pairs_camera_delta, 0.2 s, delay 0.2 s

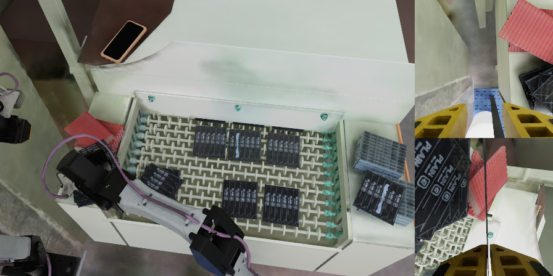R -291 52 962, -30 -35 89, -30 -85 -43, 2. L -491 -18 940, 6 9 99, 99 13 -7, 29. Camera 1213, 0 -52 -86

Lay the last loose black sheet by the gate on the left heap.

R: position x=+1 y=+34 z=+32 rotation rx=-1.2 ry=+1.5 rz=-0.9 grip=-2 | L: position x=+0 y=+0 z=+0 rotation rx=+0.1 ry=+0.0 rz=+0.0 grip=+1
